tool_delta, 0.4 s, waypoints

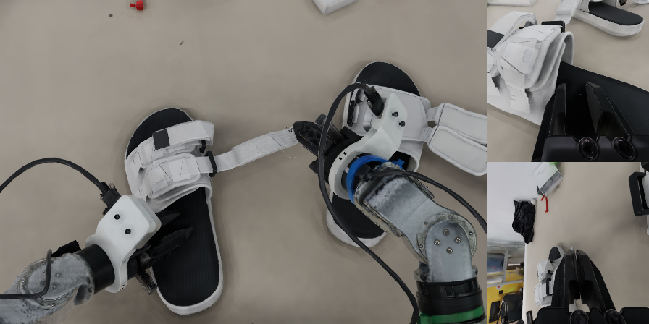R 69 584 334, -49 45 75, 56 82 -12, 2. L -76 629 231, 70 43 57, 63 2 -78, 20. Camera 661, 0 89 45, 100 0 0

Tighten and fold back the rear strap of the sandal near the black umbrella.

R504500499500501499498 L470500496502488496501
